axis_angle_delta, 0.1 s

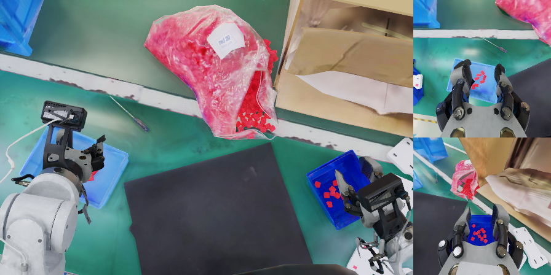R 307 -301 158, 93 24 -27, 27 -96 7, 47. L 468 181 146, 68 -21 -70, -36 -93 -7, 46. Camera 201 -2 1025, 25 -5 -97, -20 -98 0

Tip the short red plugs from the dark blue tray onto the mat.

right position: -1.8 1.3 -1.9; rotation: -0.40 0.92 -0.04 1.0; gripper: 4.6
left position: -2.6 -1.5 -2.1; rotation: 0.40 0.54 -0.74 5.5; gripper: 4.6
